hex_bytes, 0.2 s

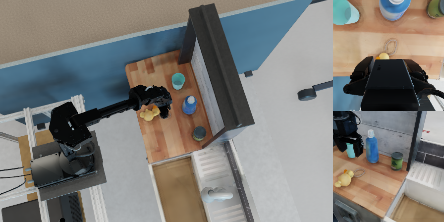R -10 1006 259, 7 100 1, 30 -1 -95, 50. Camera 1109, 1 97 24, 100 -1 0

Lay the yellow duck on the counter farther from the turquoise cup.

7067F08A47F77BF7F3002
